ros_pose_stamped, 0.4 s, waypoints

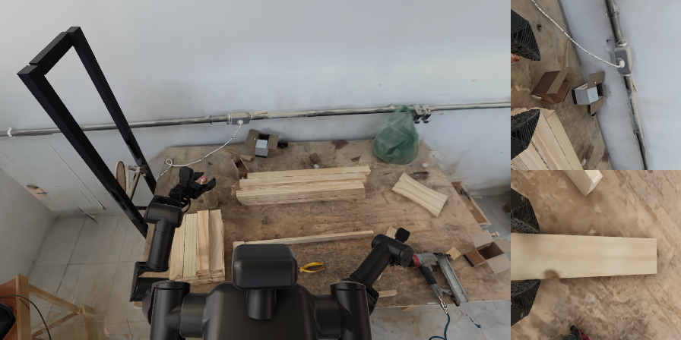R 372 -633 10, 33 -24 -91, -59 -81 0, 54. L 637 238 309, 82 -39 -41, -44 -90 -2, 60. Camera -126 15 1308, 63 0 -78, 1 -100 1
right_pose: {position: {x: 0.3716, y: -0.6331, z: 0.0098}, orientation: {x: 0.930, y: -0.304, z: 0.198, w: 0.065}}
right_gripper: {position: 0.0540}
left_pose: {position: {x: 0.6372, y: 0.2379, z: 0.3092}, orientation: {x: 0.816, y: -0.194, z: 0.532, w: 0.115}}
left_gripper: {position: 0.0598}

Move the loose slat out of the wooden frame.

right_pose: {position: {x: 0.3720, y: -0.6325, z: 0.0096}, orientation: {x: 0.930, y: -0.304, z: 0.198, w: 0.064}}
right_gripper: {position: 0.0668}
left_pose: {position: {x: 0.6372, y: 0.2381, z: 0.3092}, orientation: {x: 0.816, y: -0.194, z: 0.532, w: 0.116}}
left_gripper: {position: 0.0604}
